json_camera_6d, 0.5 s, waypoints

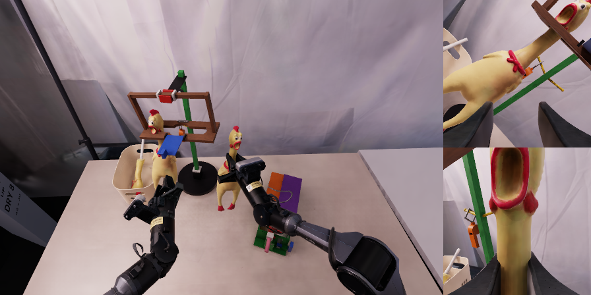R 35 30 769, -42 -69 59, 90 -23 38, 17. L -169 110 686, -16 -63 76, 62 -67 -42, 41. Camera 894, -2 -70 -71
{"right": {"position": [0.035, 0.030, 0.769], "rotation": [0.125, -0.690, -0.713, 0.898, -0.227, 0.377], "gripper": 0.017}, "left": {"position": [-0.169, 0.110, 0.686], "rotation": [-0.771, -0.402, -0.494, 0.615, -0.668, -0.418], "gripper": 0.041}}

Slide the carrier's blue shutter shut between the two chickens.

{"right": {"position": [-0.011, 0.040, 0.831], "rotation": [-0.087, -0.796, -0.599, 0.914, -0.303, 0.271], "gripper": 0.000}, "left": {"position": [-0.164, 0.106, 0.645], "rotation": [-0.961, -0.189, -0.201, 0.274, -0.734, -0.622], "gripper": 0.040}}
